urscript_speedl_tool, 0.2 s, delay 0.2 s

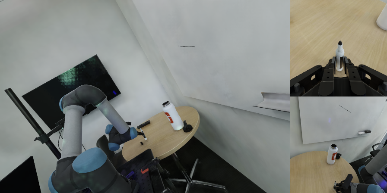R -305 468 1094, 57 72 40, 61 -4 -79, 16. Camera 546, -10 18 98, 87 50 0

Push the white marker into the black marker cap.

speedl(in_tool([-0.010, 0.001, 0.006, 0.01, 0.13, 0.06]), a=5)
rq_move(255)
